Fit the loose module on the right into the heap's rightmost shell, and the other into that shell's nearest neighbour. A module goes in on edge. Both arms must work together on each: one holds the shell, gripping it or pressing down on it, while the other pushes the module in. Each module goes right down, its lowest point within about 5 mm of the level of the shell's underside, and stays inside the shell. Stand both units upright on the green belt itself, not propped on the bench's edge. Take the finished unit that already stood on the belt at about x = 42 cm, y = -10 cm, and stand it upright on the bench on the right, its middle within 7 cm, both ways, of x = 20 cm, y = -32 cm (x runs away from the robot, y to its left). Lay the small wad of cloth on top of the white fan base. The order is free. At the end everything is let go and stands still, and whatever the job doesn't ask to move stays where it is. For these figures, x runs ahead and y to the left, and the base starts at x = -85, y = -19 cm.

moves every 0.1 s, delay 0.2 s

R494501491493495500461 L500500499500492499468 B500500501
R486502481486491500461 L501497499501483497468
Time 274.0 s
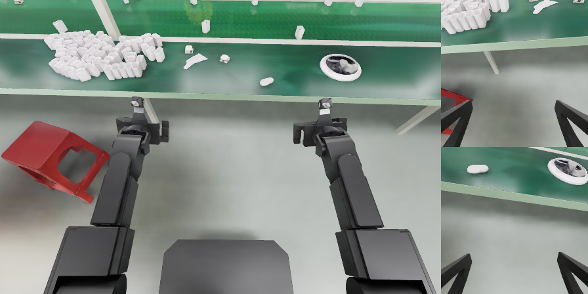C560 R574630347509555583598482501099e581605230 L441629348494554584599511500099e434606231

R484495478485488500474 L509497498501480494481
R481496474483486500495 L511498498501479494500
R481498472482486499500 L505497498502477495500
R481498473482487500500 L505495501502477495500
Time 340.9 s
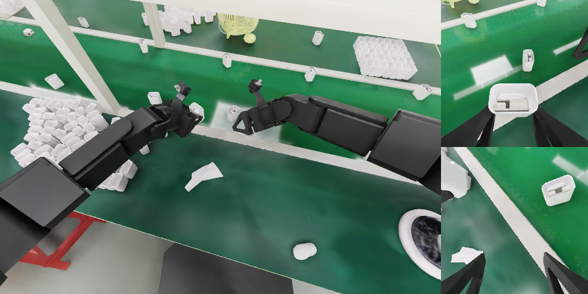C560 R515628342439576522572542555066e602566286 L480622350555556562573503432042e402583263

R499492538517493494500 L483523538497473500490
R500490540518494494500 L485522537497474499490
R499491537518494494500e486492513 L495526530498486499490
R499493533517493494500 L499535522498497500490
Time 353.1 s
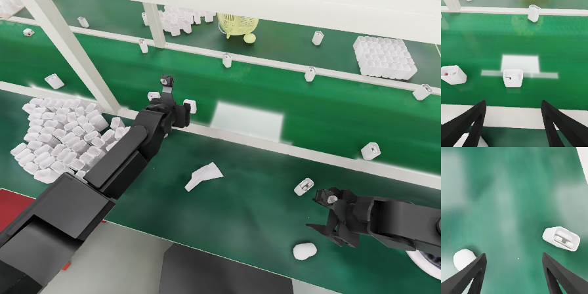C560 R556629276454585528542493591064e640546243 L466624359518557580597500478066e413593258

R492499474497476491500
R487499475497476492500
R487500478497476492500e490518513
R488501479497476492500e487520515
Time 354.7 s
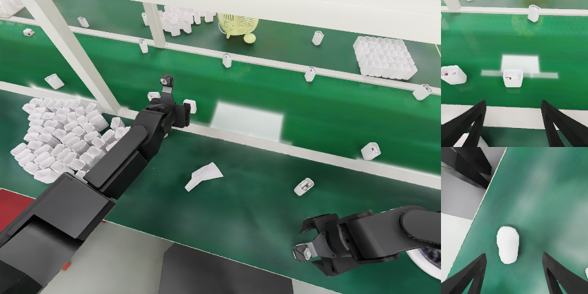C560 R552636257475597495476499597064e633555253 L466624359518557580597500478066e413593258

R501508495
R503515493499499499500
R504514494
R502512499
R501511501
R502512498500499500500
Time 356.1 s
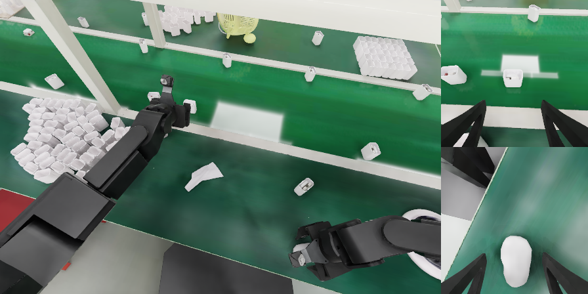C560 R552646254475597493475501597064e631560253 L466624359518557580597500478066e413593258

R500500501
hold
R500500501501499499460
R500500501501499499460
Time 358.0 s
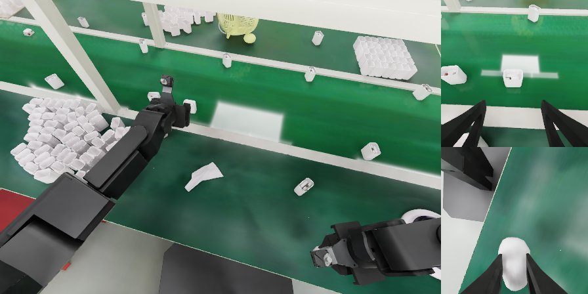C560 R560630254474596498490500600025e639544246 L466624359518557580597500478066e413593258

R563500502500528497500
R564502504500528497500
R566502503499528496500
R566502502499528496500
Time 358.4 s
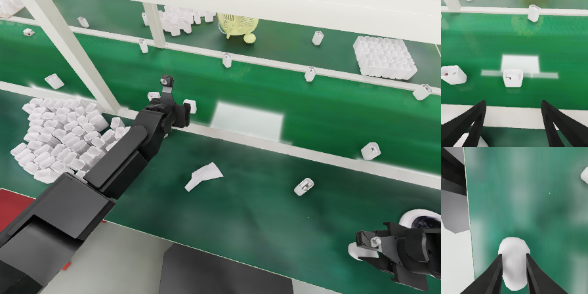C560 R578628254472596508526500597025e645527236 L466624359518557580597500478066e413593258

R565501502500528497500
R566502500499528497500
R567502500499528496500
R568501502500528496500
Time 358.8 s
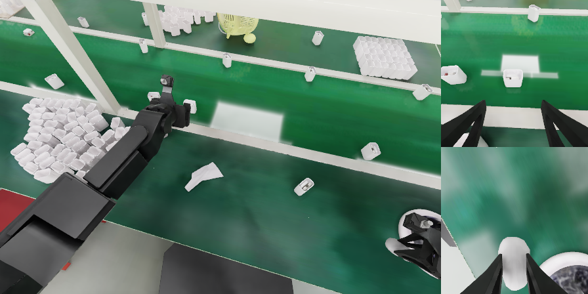C560 R603628256478596519566501575025e645513231 L466624359518557580597500478066e413593258

R561504500500526496500
R555508500500524496500
R535520500500513498500
R522531501500503498500
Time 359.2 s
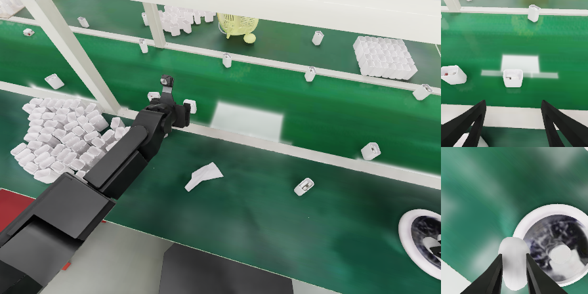C560 R625629256488596525590500544025e645509230 L466624359518557580597500478066e413593258

R507531501
R501522500
R504512500
R505511500
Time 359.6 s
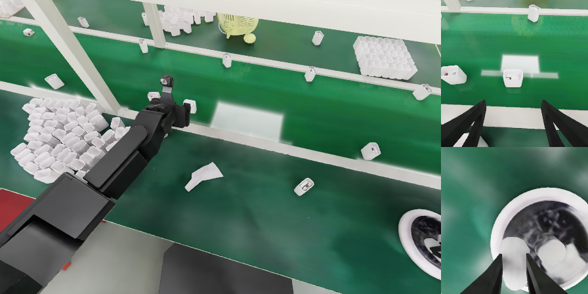C560 R631638256491596526593499537025e645516232 L466624359518557580597500478066e413593258

R501508501
R500505501
R502501501
R502501501
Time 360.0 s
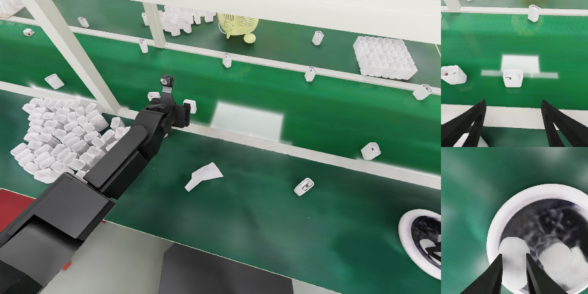C560 R632641256491596526593499537025e645519233 L466624359518557580597500478066e413593258

hold
hold
hold
hold
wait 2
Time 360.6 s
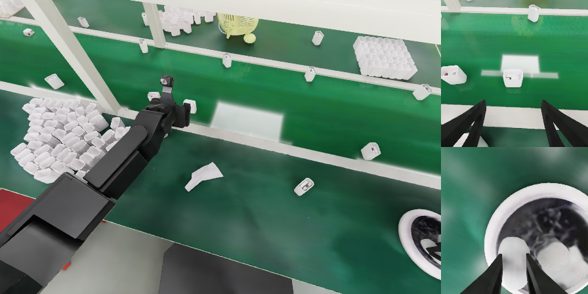C560 R633641256492596526593498537025e645519233 L466624359518557580597500478066e413593258

R500500500500500500523
R500500500500500500523
R500500500500500500514
hold
hold
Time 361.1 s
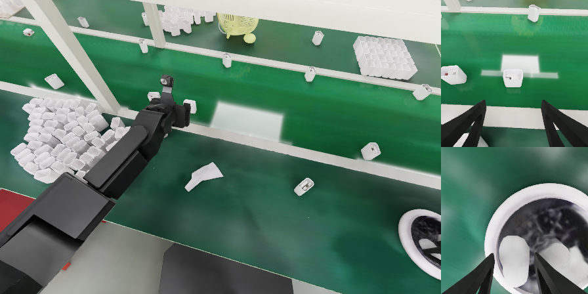C560 R633642256491596526593498537046e645519233 L466624359518557580597500478066e413593258

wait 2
R500488500
R500477500
R502463497
R504457494
R505453488
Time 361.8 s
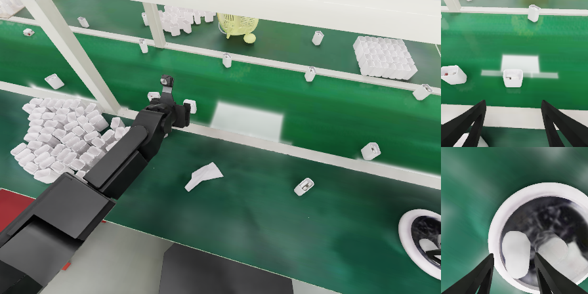C560 R633637255491596525593499537046e645515232 L466624359518557580597500478066e413593258

R505451483
R504468489
R500487495
R493499501
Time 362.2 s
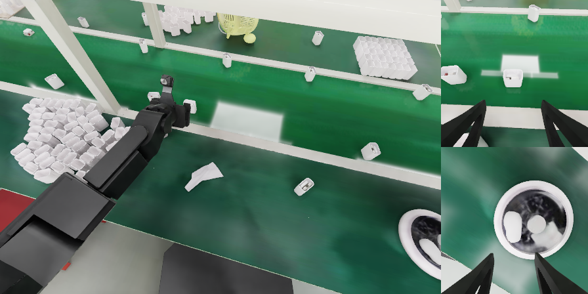C560 R636621250492596526593497537046e644499228 L466624359518557580597500478066e413593258

R493500501
R494500501
R494500501
R495500501
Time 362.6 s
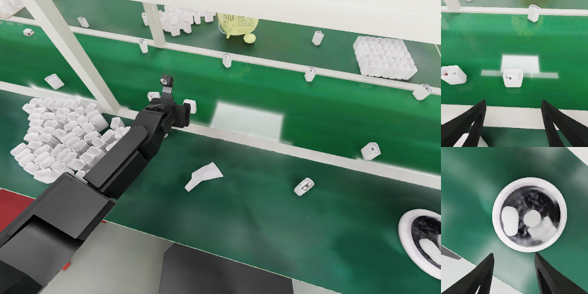C560 R637619249493596526593497537046e643496227 L466624359518557580597500478066e413593258

R498500501
hold
hold
hold
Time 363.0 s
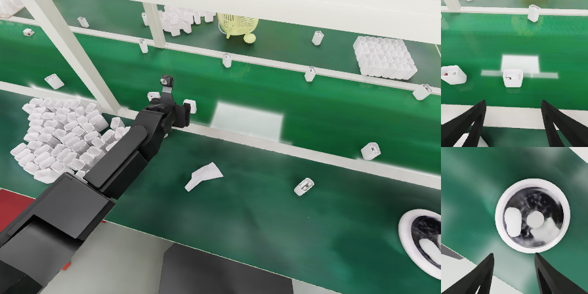C560 R636619249492596526593498537046e643496227 L466624359518557580597500478066e413593258

hold
hold
hold
hold
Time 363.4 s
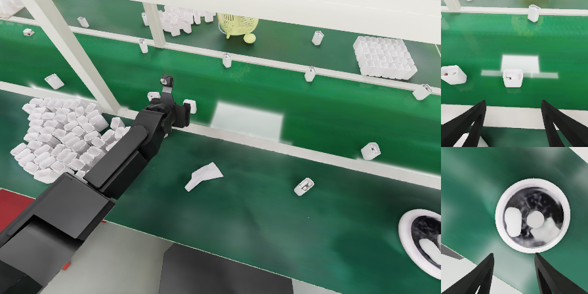C560 R636619249492596526593498537046e643496227 L466624359518557580597500478066e413593258

hold
hold
hold
hold
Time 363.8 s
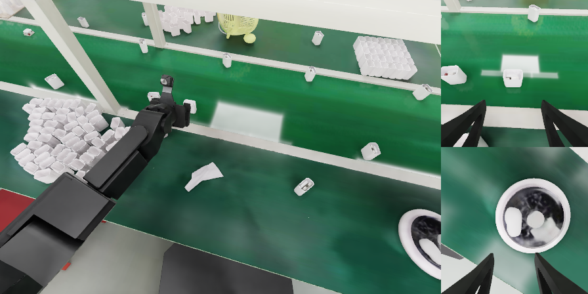C560 R636619249492596526593498537046e643496227 L466624359518557580597500478066e413593258

hold
hold
hold
hold
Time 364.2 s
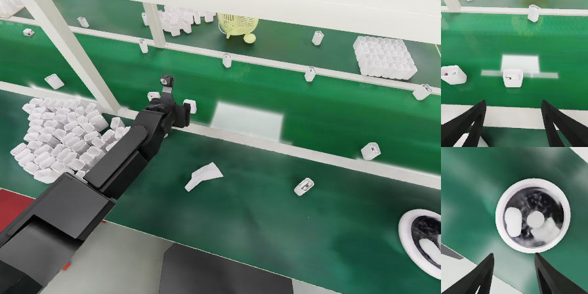C560 R636619249492596526593498537046e643496227 L466624359518557580597500478066e413593258

done
